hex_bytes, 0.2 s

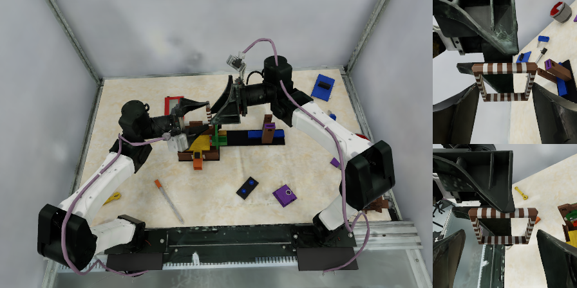R -33 621 466, -99 7 -10, -5 58 82, 87. L -53 626 463, 99 -3 13, 9 83 -55, 62. Camera 963, -3 86 51, 100 4 0

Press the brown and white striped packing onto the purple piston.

80080080080080080008C800800800800800800C2D
